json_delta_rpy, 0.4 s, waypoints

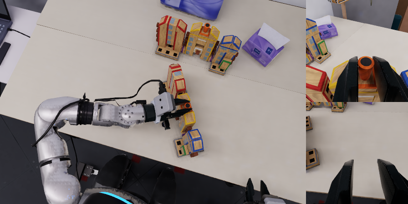R 236 -303 143, 87 24 -43, 25 -97 -2, 30. L 346 -32 205, 61 -76 -22, -78 -62 -1, 18. Camera 137 -22 857, 26 12 -96, 43 -90 0

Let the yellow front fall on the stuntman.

{"right": {"position": {"x": 0.1, "y": 0.1, "z": -0.2}, "grip": 0.38}, "left": {"position": {"x": -67.9, "y": 85.3, "z": -39.1}, "rotation": {"roll": 4.1, "pitch": 3.2, "yaw": 0.7}, "grip": 0.18}}
